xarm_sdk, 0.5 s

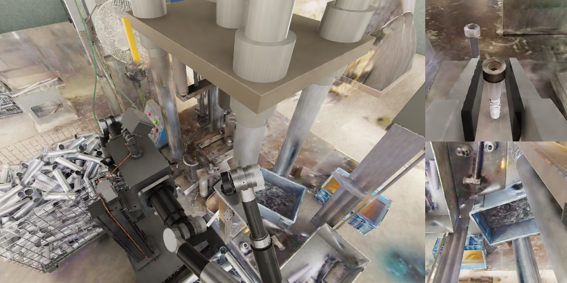R 179 -488 547, 29 1 -96, -1 100 1, 82. L 245 186 64, 93 6 -37, 6 -100 -2, 12. Camera -87 -676 1238, 42 54 -73, 79 -61 0
right.set_servo_cartesian([179.3, -488.3, 546.8, 179.4, 16.7, -179.5])
right.set_gripper_position(850)
left.set_servo_cartesian([245.4, 186.4, 64.3, -177.3, -68.2, 1.0])
left.set_gripper_position(124)

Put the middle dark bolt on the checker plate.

right.set_servo_cartesian([179.3, -488.3, 546.8, 179.3, 16.7, -179.5])
right.set_gripper_position(847)
left.set_servo_cartesian([245.1, 186.9, 53.3, -177.5, -68.6, 1.1])
left.set_gripper_position(0)
